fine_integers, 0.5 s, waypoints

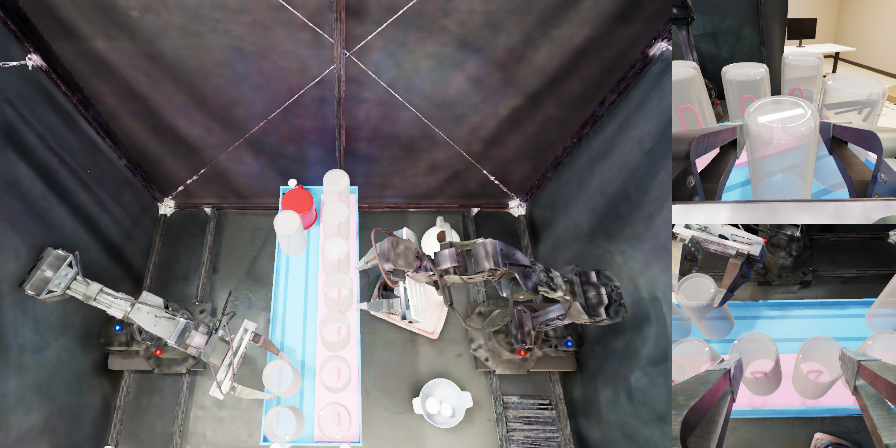R -2 -43 532, -2 82 -58, 100 3 1, 63. L -139 120 365, -38 -92 -13, -92 38 0, 62. Camera -208 -7 1213, 43 2 -90, 1 -100 -1
-167,-4259,53167,-16168,-16745,-8503,6257,-13899,12032,36451,9937,-14822,8678,6219

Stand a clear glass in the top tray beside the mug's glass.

-165,-4270,53211,-16168,-16763,-8495,6280,-13299,13005,39892,9943,-14792,8767,6280
